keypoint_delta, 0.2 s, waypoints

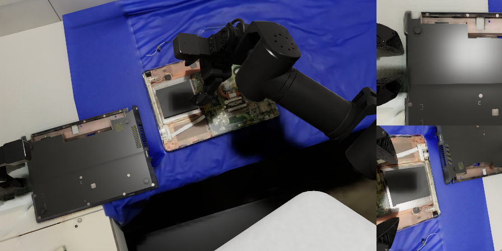R -3 918 340, -47 88 -5, -11 -1 99, 92. L -445 1004 121, 15 99 4, 26 0 -96, 38. Camera 1020, 0 97 24, 100 0 0

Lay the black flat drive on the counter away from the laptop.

R496504499505501499502501499 L500500500499500504502500496
